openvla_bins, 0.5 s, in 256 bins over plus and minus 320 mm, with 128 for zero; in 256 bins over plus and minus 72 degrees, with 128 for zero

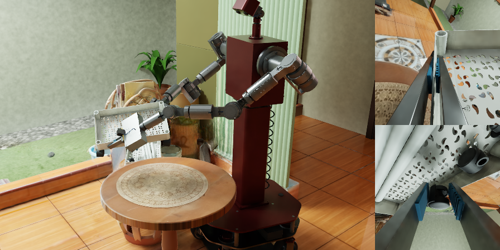R -288 127 2184, -38 81 44, -51 22 -83, 31. L -327 86 1737, -84 46 29, -20 -76 62, 4. Camera 847, 0 -94 -34

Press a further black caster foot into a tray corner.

128 124 126 128 128 127 0 128 128 128 128 128 128 0
